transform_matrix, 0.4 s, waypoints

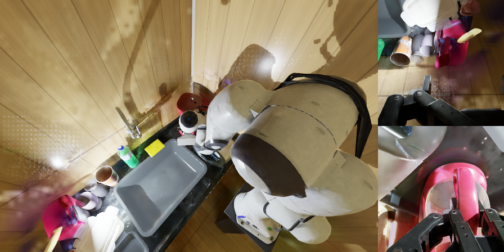R 513 -366 216, 35 -35 -87, 70 72 -1, 22. L 353 336 502, 50 0 -87, 1 100 0, 88. Camera 150 0 921, 43 -43 -79, -71 -70 0
right matrix: -0.624 0.699 0.350 0.513 0.605 0.715 -0.349 -0.366 -0.495 -0.006 -0.869 0.216; gripper: 0.022
left matrix: -0.869 0.007 0.495 0.353 0.005 1.000 -0.005 0.336 -0.495 -0.001 -0.869 0.502; gripper: 0.088

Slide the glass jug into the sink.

right matrix: -0.679 0.625 0.386 0.463 0.540 0.781 -0.315 -0.224 -0.498 -0.006 -0.867 0.224; gripper: 0.000
